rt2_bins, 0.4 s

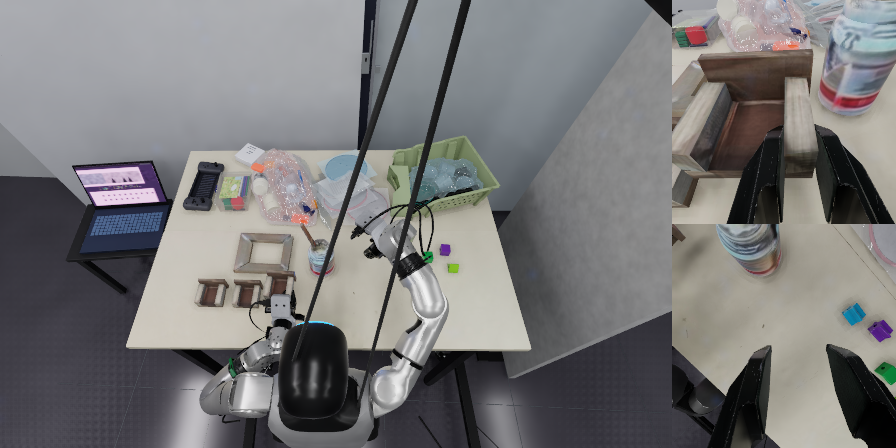R 357 -123 220, 28 31 -91, 74 -67 0, 39. L 286 110 88, 95 -5 -30, -5 -100 1, 16. Camera -97 -40 1034, 55 1 -84, 0 -100 -1

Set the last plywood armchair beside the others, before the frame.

0 128 128 128 128 128 128 128 127 129 104 128 128 128 217
